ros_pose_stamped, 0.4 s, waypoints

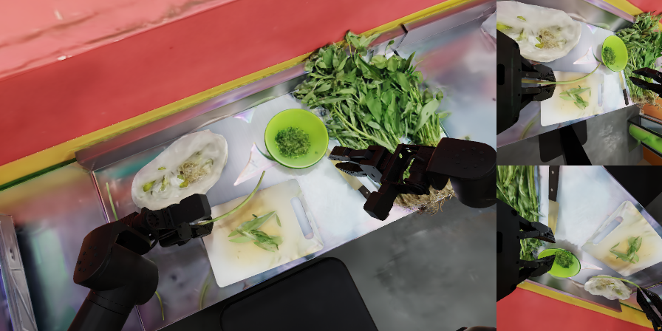R 413 -226 97, 49 34 -80, 65 46 60, 34. L 398 141 98, -4 -48 -87, -100 7 0, 7. Camera 266 94 970, 25 -12 -96, -40 -92 1
right_pose: {position: {x: 0.4129, y: -0.2262, z: 0.0971}, orientation: {x: 0.436, y: 0.842, z: 0.281, w: 0.147}}
right_gripper: {position: 0.0342}
left_pose: {position: {x: 0.3977, y: 0.1405, z: 0.0981}, orientation: {x: 0.659, y: -0.709, z: 0.170, w: 0.183}}
left_gripper: {position: 0.0071}

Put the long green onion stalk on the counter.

right_pose: {position: {x: 0.4127, y: -0.2263, z: 0.0968}, orientation: {x: 0.437, y: 0.843, z: 0.279, w: 0.145}}
right_gripper: {position: 0.0361}
left_pose: {position: {x: 0.3986, y: 0.1411, z: 0.0990}, orientation: {x: 0.659, y: -0.709, z: 0.171, w: 0.181}}
left_gripper: {position: 0.0028}
